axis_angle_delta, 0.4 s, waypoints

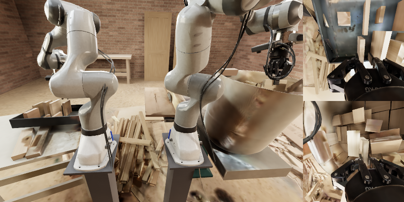R 23 -644 349, -26 1 -96, 96 -8 -26, 17. L 429 584 83, -19 -1 -98, -6 100 0, 34. Camera -531 2 533, 89 -8 -45, -8 -100 3

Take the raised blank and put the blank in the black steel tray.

right position: 1.6 0.8 11.4; rotation: 1.00 -0.06 -0.07 0.8; gripper: 0.0
left position: -0.1 -4.0 5.7; rotation: -0.40 -0.43 -0.81 8.0; gripper: 3.9
